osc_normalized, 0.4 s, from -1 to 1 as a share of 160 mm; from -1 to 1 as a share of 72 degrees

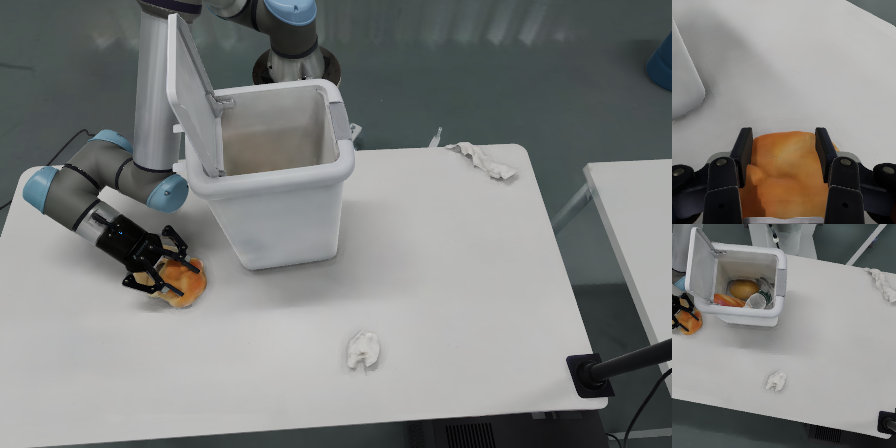R 636 83 39, 4 87 -49, 100 -5 0, 47. Camera 797 476 864, -43 -19 -88, -42 91 1

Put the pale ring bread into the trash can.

[0.019, -0.209, 0.001, 0.000, 0.000, 0.000, -0.09]
